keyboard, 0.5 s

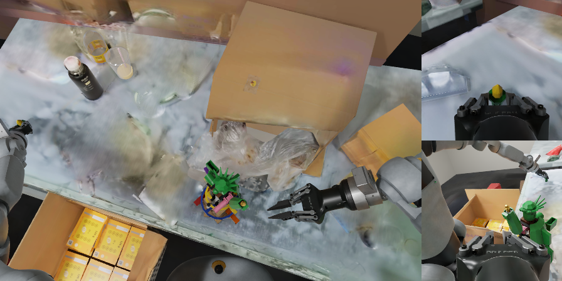R 148 815 110, -86 48 -15, -5 22 97, 17. L -694 1122 475, -34 70 63, 88 0 48, 32. Camera 1158, 0 94 34, 100 0 0

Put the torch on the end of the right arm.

L> d47 r45 s23 i2 e7 l3 x32
